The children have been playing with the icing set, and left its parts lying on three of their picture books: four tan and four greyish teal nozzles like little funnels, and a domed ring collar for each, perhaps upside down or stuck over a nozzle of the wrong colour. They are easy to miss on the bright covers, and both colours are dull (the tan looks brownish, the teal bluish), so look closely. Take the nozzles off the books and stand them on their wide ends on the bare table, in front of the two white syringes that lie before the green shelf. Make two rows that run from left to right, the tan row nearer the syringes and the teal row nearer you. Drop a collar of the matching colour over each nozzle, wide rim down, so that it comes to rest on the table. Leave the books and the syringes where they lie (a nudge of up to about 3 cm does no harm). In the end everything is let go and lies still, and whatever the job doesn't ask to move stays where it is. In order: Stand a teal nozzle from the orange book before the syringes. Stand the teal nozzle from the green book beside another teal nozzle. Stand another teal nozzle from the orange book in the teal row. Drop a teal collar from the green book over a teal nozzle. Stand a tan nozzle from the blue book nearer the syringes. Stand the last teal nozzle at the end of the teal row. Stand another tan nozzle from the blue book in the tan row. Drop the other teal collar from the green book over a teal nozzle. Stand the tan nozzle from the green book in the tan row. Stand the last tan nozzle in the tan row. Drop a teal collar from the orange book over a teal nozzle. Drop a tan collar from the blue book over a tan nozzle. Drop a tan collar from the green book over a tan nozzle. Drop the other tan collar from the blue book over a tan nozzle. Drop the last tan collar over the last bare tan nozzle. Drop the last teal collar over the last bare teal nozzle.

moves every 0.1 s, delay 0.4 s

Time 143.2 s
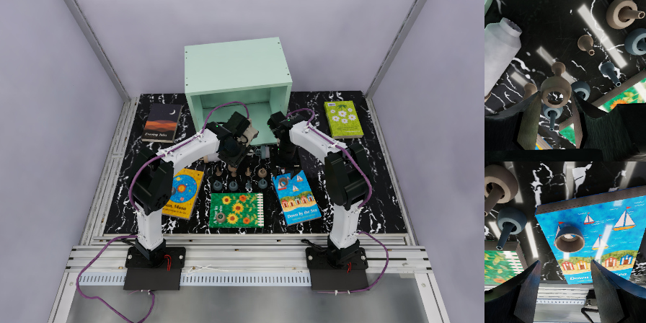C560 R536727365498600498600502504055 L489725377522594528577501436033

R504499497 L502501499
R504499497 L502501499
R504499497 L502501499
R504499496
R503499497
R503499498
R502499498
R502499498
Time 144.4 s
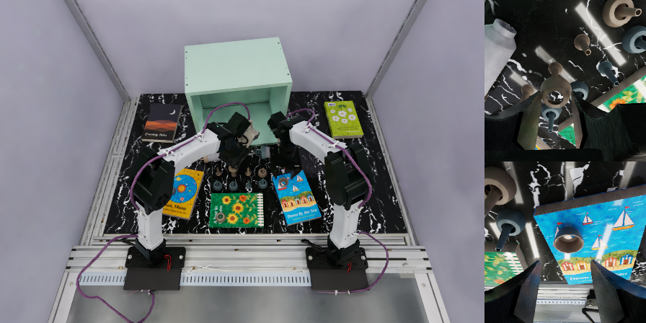C560 R537727365498600498600502503055 L490725376523594526575499434033

R504525501 L500518507
R502526505 L501524506
R499521507 L502527504
R497516508 L501530501
R497510507 L501528500
R497507507 L502523501
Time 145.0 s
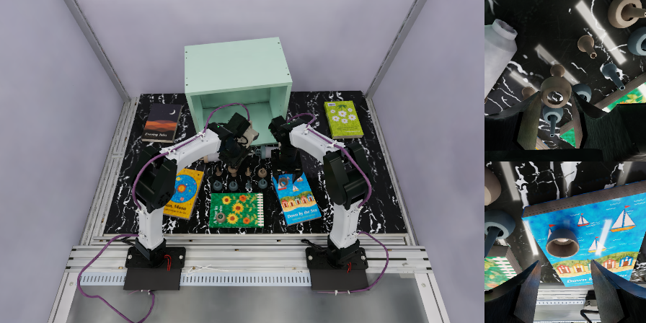C560 R539733363500600495600500502055 L489729378523594525576499435033

R498505505 L502515502
R499504504 L503510502
R499504503501499500468 L501507500502500499515
R500504503500499500468 L500506499501500500515
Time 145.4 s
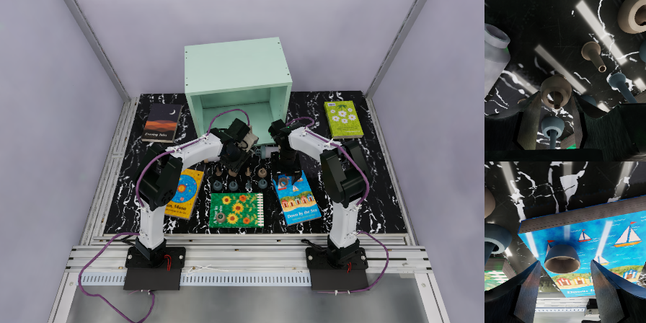C560 R538736364500600496600500502055 L489737378522594525576499434033

R500503502500499500477 L499506497500500500514
R500503502500500500487 L499504498
R499503502500499500487 L500504498
R499503503501500500487 L500504498
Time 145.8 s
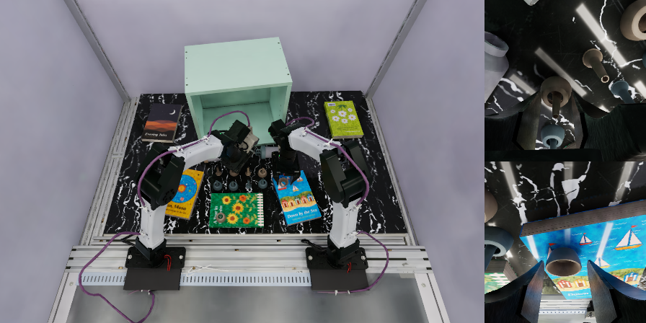C560 R538736364500600497600501502037 L490738378523594526576499434046

R499503503 L499504498
R500497502 L499492498
R499491502 L499480498
R499477502 L500459498
R499463504 L500437499
R494453504507495505490 L501437496499498492510
R490449505513491510490 L498445488496496485510
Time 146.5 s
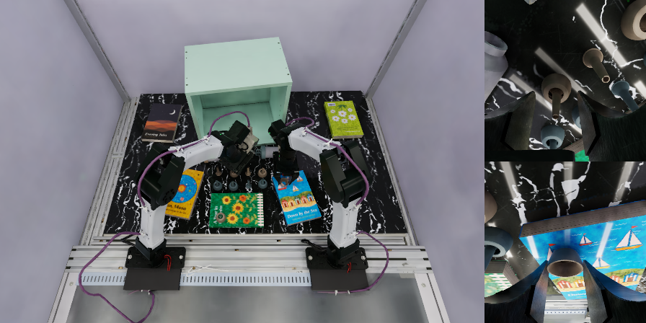C560 R538737364500600497600500502037 L490738378523594525576499434047

R485453500517486514490 L492462476491494480508
R480459498519483516490 L492475471488492477500
R477475496519482517490 L494484466486492476500
R471485499520480518490 L501484468487492474500
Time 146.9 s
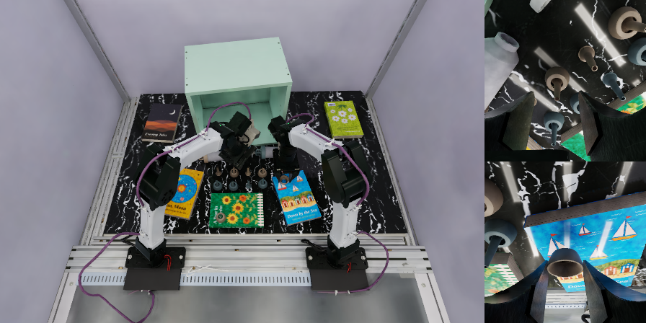C560 R538730365498600499600502503037 L491725379527593525576496435056

R468490502521480519490 L505479473489492472500
R465487506523480520490 L507474476491492471500
R463482509525480521490 L507471479492492470500
R462478510526479522490 L507471480492493470500
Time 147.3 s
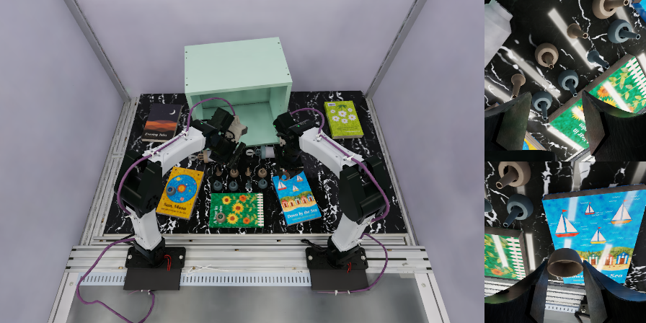C560 R536722362486598512598512516037 L486722371542590516578474444057

R461473510527479523490 L507472482491493470500
R461471510527479523490 L506472484491494470500
R461468509527479523490 L506472485490494470500
R460466508527478522490 L505471486490494470500
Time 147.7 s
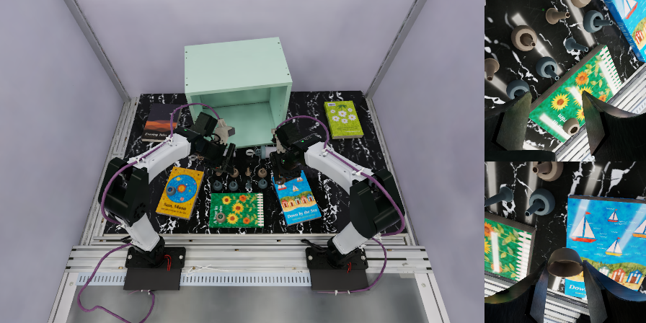C560 R531722359470593523592522532037 L484718365560579513574451455057

R461465507527478522490 L505470488491494470500
R461464506528478522490 L505470489491495470500
R461463505528478523490 L504469492492495470500
R461461504528478523490 L503468493492495470500
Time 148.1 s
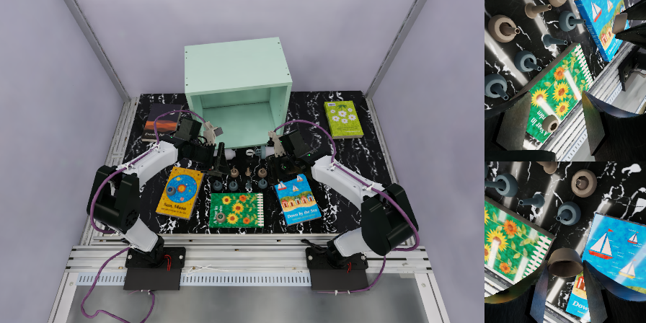C560 R525720359452581533582529549037 L483714361576564512564430469057

R460458504529478523490 L502467495492495470500
R461456503530478523490 L501466496493495470500
R462455501530478523490 L500465498493496470500
R463454500530478524490 L499465498494496471500
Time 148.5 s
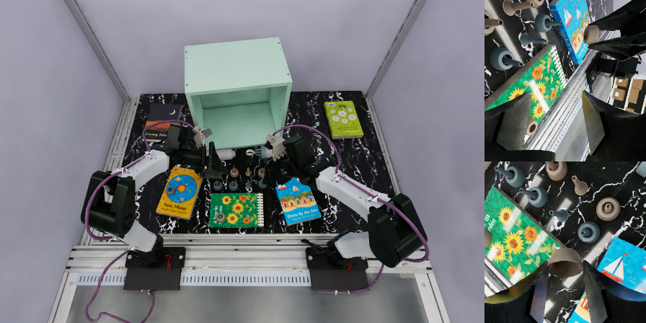C560 R518717358435567536569531566037 L482710360588545514547413483057

R463453499531478524490 L500466499495496471500
R464453498530478523490 L500471499494497472500
R470458498526482519490 L500477498496498478500
R474463497523483516490 L505478496499499484500
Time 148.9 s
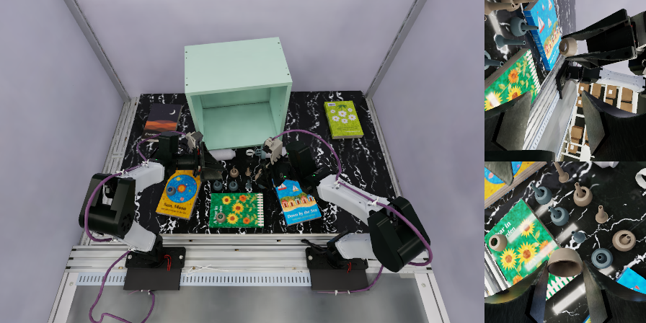C560 R511713358421549536554529579037 L481706360595524519525403497057

R478468496521485514490 L508478493503500490500
R479471495519486513490 L511480493505501494500
R481475494518487512490 L512487493504501496500
R483476494516489511490 L512491493502501498500
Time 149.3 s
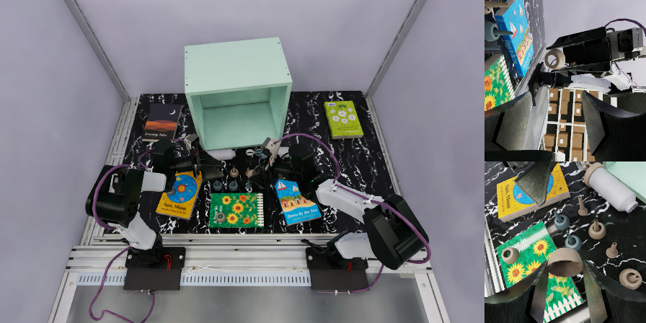C560 R505707358410530532539522590037 L481704361597507523505400507057

R485476494518487512490 L512494494
R485475494520486514490 L511496495
R486476493520485514490 L512496496
R489477493517488512490 L509496497
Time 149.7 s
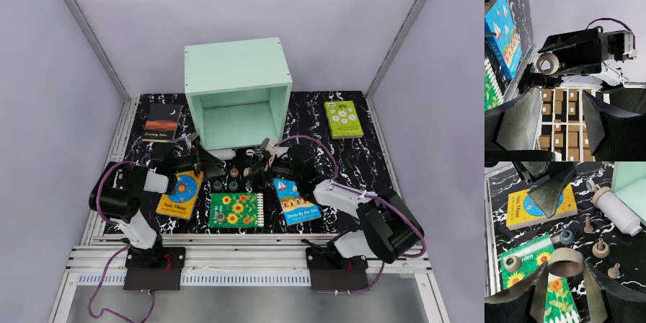C560 R501704358406521527530516594037 L484699360598502521501400503057

R492475494515491510490 L506496497
R495475496513494508490 L504496498
R496480497510495506490 L503496498
R497485497508496504490 L504496497
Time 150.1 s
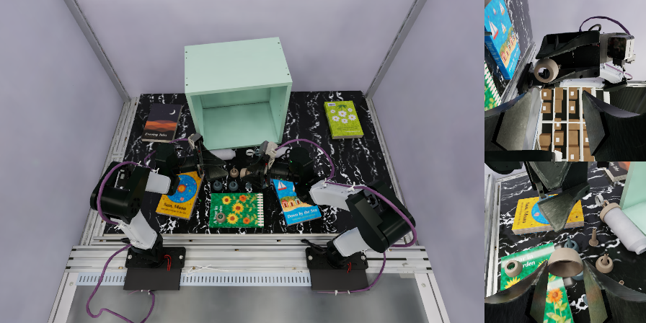C560 R498704357402511519520510597037 L486700360598502521501400503057

R498487497507497504490 L504496497
R498488498506497503490 L504496497
R498488498506497503490 L503496497
R498488498506497503490 L504496497
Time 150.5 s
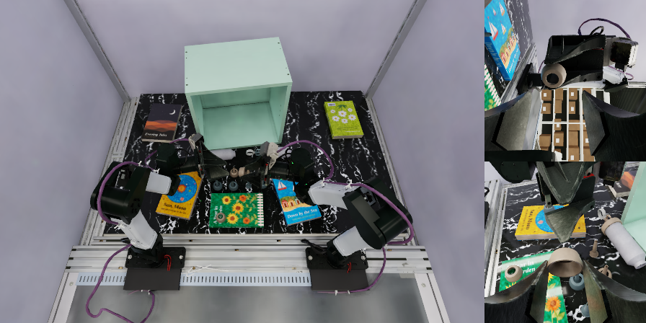C560 R497701356402506517517506598037 L486700360598502521501400503057

R498488498506497503490 L503496497
R498488498506497503490 L502496497
R498488498506497503490 L502496497
R498488498506497503490 L502496497
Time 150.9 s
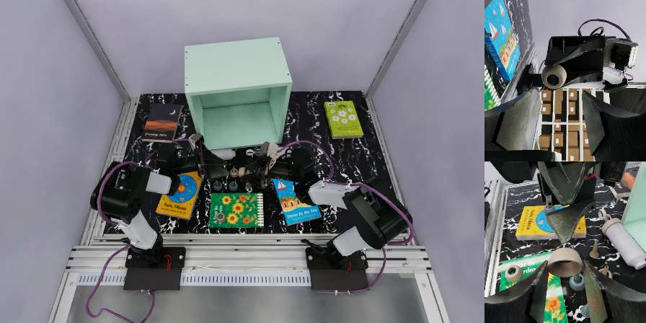C560 R497701356402506517517506598037 L486700360598502522501400503057

R498488499506498503490 L502496497
R498489500505499503490 L502496497
R499491501504499502490 L502496497
R499493501503500502490 L502496497
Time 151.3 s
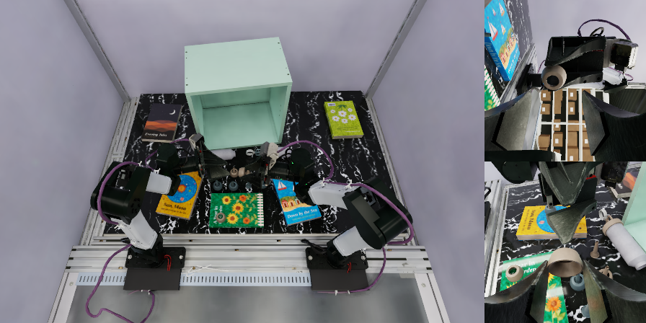C560 R497700356401506516516505599037 L486700360598502522501400504057

R499494500503500501490 L501497497
R499495501 L500497498
R499496501 L499497498
R499496501 L499498498
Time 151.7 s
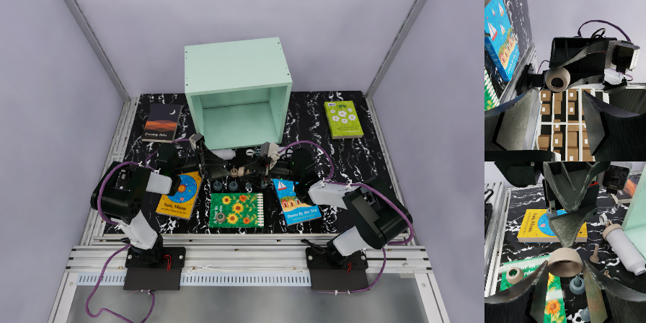C560 R497699355401504515515503599037 L487699360598502522501400503057

R499496501 L499498498
R499496501 L499498498
R499496501 L499498498
R499496501 L499498498
R500496501 L499498499
R500496501 L500498499
R500497500
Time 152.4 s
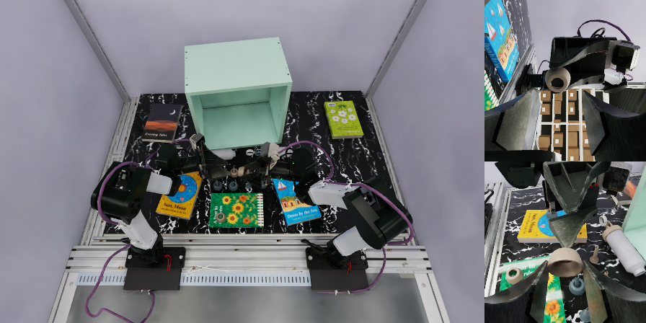C560 R497699356401503515515502599037 L487699359598501522501400503057

R500497500
R500497500
R500497500 L505501499
R500497500 L511502498
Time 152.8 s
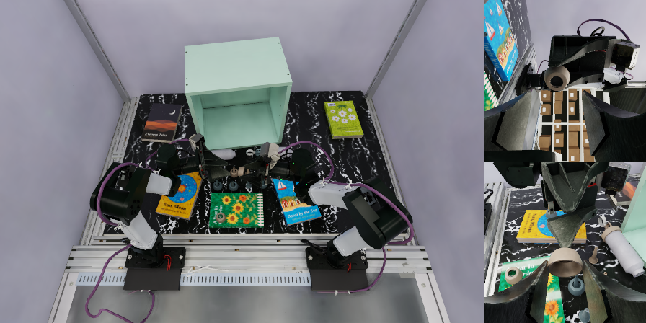C560 R497699356401503515515502599037 L487699359598501522501400502057

R500497500 L517502496
R500497500 L521502497
R499497500 L521502499
R499497500 L521503501
L517503503
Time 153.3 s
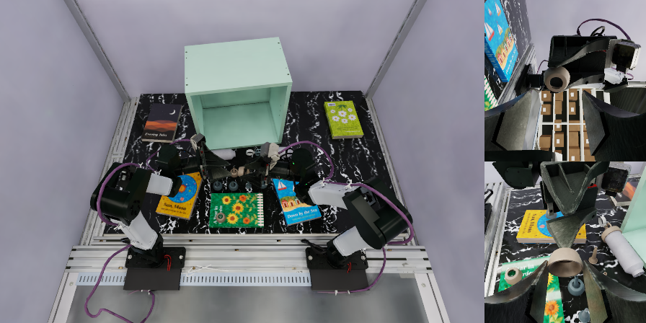C560 R497698356401503515515501599037 L490699358598501521500400502057

L514503505
L509502507
L507502508
L505502508500498500467
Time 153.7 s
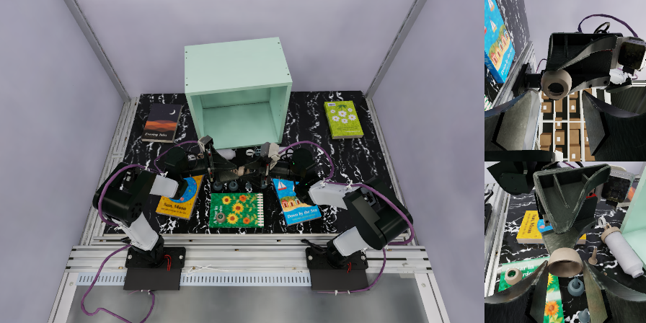C560 R497698356401503515515501599037 L496699355598501520501400502057

L504502507500499500467
L503502507500499500475
L503503506500499500489
L503503506500499500489
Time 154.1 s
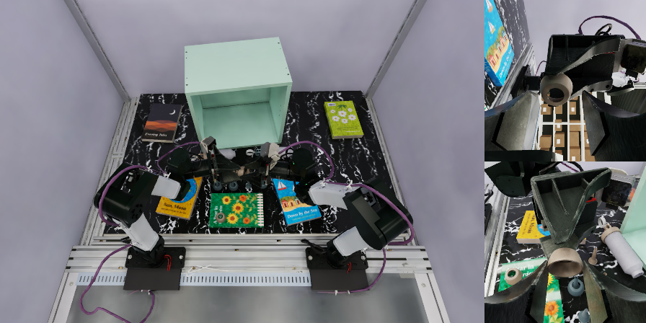C560 R497698356401503515515501599037 L498699356598501522501400502049

L503503506500499500489
R500499501500500501519 L503503506
R500499501500500501519 L503503506
R500499500500500501517 L503503506
L502501505
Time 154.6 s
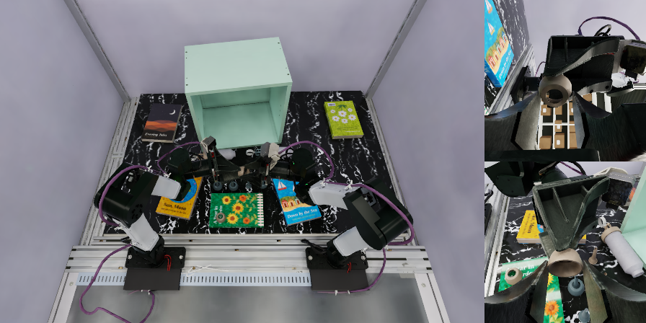C560 R497698356401503515515501599037 L498698356598501522500400502036

L501498503
L501496503
R500502500 L501496502
R506502499 L497496503
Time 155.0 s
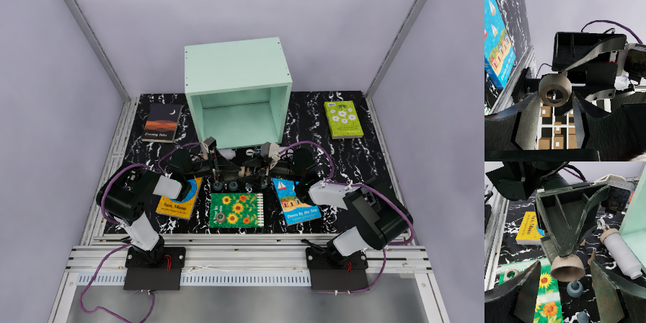C560 R497697356401502515515500599055 L498700356597502523501400503036

R512502497 L493496503
R525503495 L485496505
R537504492 L478496505
R525513484496497491500 L478499504504504506490
R507520479495493483500 L483501499508507513490
R487528472493491476500 L487503493510510520490
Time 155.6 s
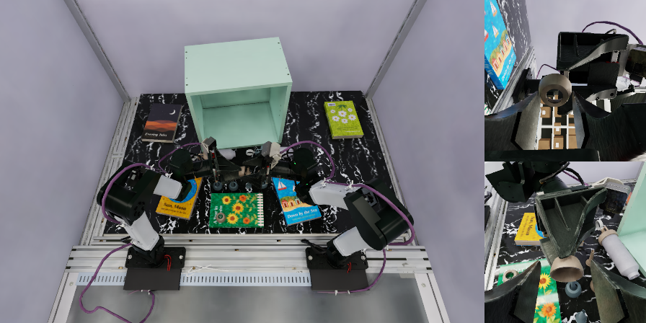C560 R499695357401500516516498599055 L498700357597502523501400503036

R478535471493491472500 L488503492512511523490
R477542470492493469500 L485512490510511525490
R480548472492496467500 L483523488507511527490
R483547474493497466500 L480528488505510528490
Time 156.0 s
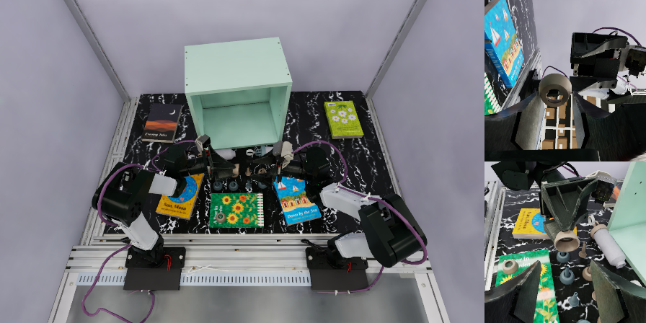C560 R504693354401506514514494599055 L493700360597508523509400497036

R484546475494497466500 L479524488505509527490
R485549476494497465500 L478519490507509527490
R487549476494497464500 L478516491508509526490
R488546476495497465500 L478514494509510526490
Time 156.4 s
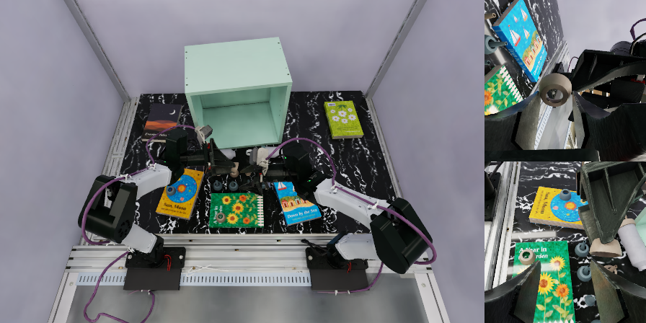C560 R494697345404529505503493600055 L491701360595527517530406483036

R489543476496497465500 L478515496508510526490
R490541475497497466500 L480516497508510527490
R491540474497496465500 L481518497507510527490
R497537478497496465500 L480519499506510527490
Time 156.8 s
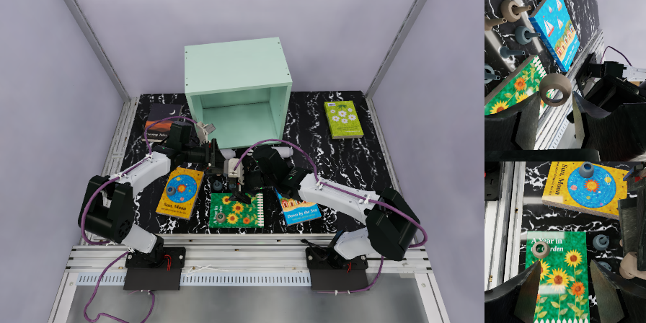C560 R484706337417556499495495600055 L486705362585550517553421469036

R503533482498496465500 L480517503506509527490
R510540489498497473500 L479515507507509527490
R514547493498498480500 L479514508507509526490
R517549495497499485500 L479513510507510526490
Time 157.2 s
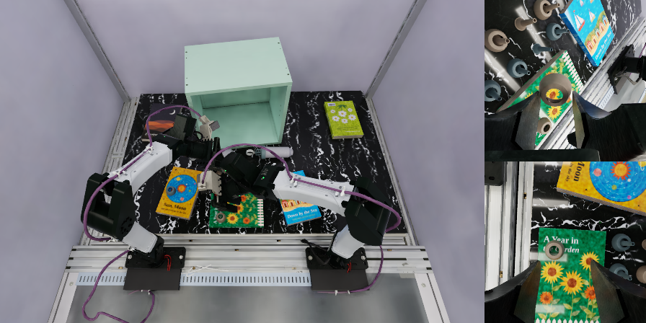C560 R476711331432573495490497599055 L483708364573566517566437459035

R514546496497499488500 L479512512507509526490
R511537495498499491500 L479512514507509527490
R509528496498499493500 L478511514508509527490
R509522495499498494500 L480509511508509527490
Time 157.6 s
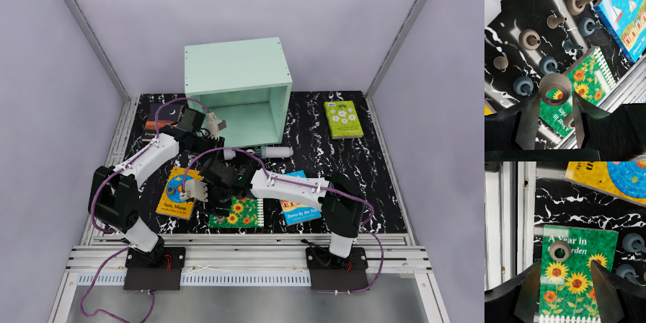C560 R474717330445583495488498599055 L479712369557580520576459449035

R508520495498498495500 L481507508508509527490
R509520495498498494500 L485511503504507520490
R509520494498498494500 L489514501501504513490
R510520494498498494500 L490516500498502507490
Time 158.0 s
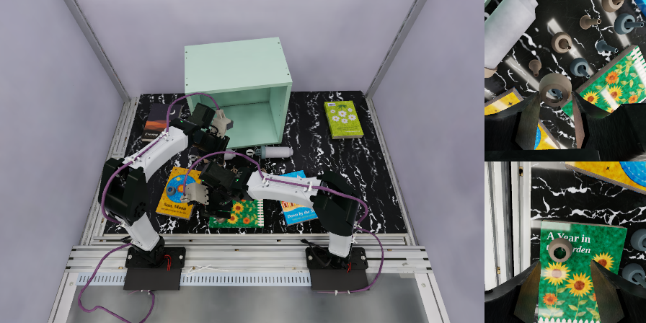C560 R475722330447585495489499599055 L476715376538589525579484440035

R510520494498498494500 L492516499498501504490
R510520494498498494500 L495515499498502503490
R510520494498498494500 L496516497497501502490
R510521494498498494500 L496517496496501502490
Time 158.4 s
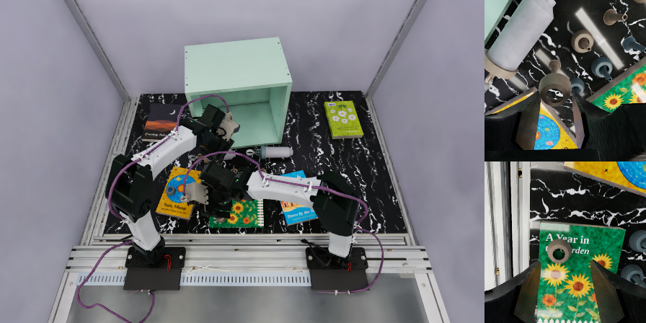C560 R475722330447585495489499599055 L474718378525592528577499436035

R509519494498499494500 L496519494496501502490
R506514495498499496500 L496518494496501502490
R504508496499499497500 L496515493496501501490
R503506496 L496512493496502501490
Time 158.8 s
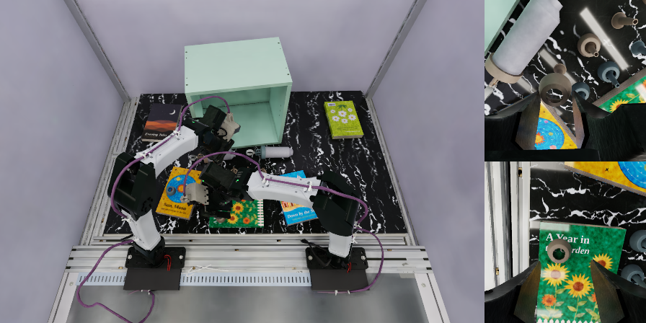C560 R476723330448585494488499599055 L474720380525592530577500436035

R504506496 L496510492496502501490
R503506496 L495509491495502501490
R503506496 L495509490495501501490
R504506497 L495509490495501501490
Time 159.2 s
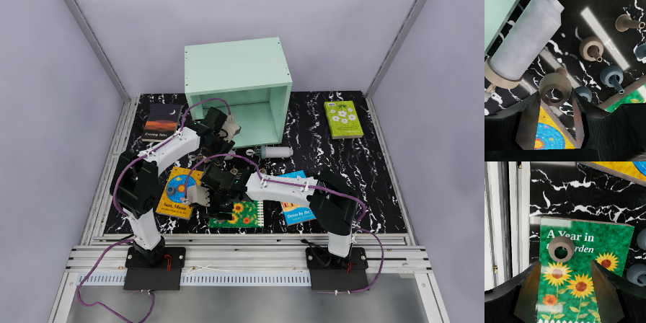C560 R476725329450586494488500599055 L474723380524592530577501436035

R504506497 L495509490495501502490
R504506497 L495509490495501501490
R503506496 L495509490495501501490
R503506496 L495509490495501501490
R504506497 L495509490495501501490
R504506497 L494509490495501501490
R504506497 L495508491495501502490
R504505497 L496505493496501501490
R504505497 L496503495497501501490
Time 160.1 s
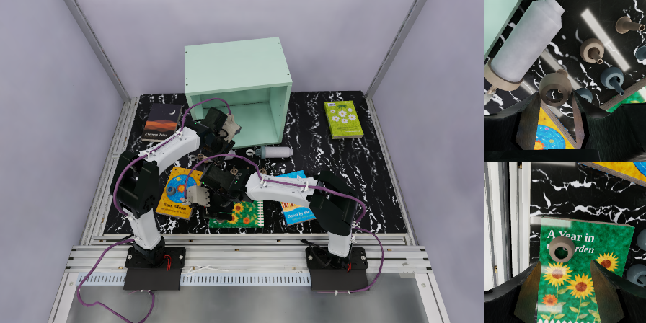C560 R476725329450586494487500599055 L474723380524592530577501436035

R503505497 L496502495497501501490
R503505497 L496502495
R503505497 L497502495
R503504497 L497502495
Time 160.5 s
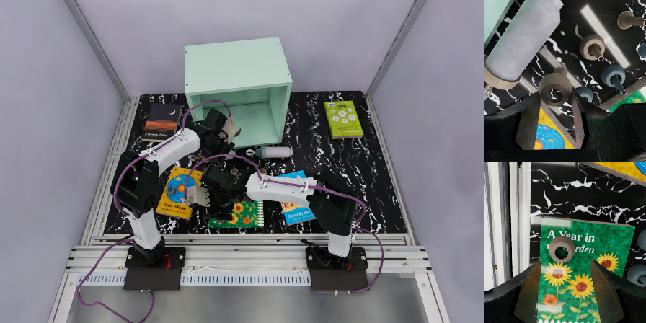C560 R476725329450586494487500599055 L474725380524593529577501436035

R503504497 L497502495
R503504498 L496502495
R503503498 L497502495
R503503498 L497502495
R503503498 L497502495
R503503498 L497501495
R503503498 L497501495
R503503498 L497501495
R503503499 L497501496
R503502499 L498501496
R503501499 L498501496
R502501499 L498501496
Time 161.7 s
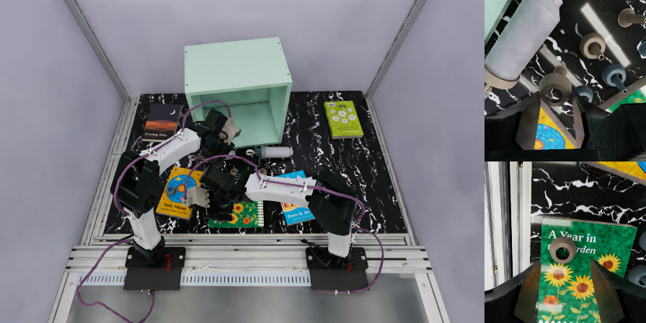C560 R476726329451587493487500599055 L474725379523593528576501435035

R502500499 L498501496
L498501496
L498501497
L498500498
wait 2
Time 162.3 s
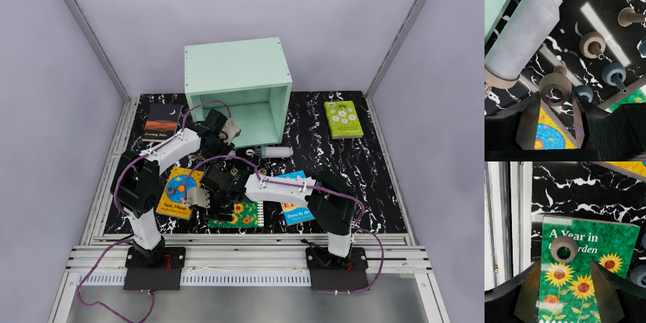C560 R477727328451587493487501599055 L473725379523593528576500435035

hold
hold
hold
hold
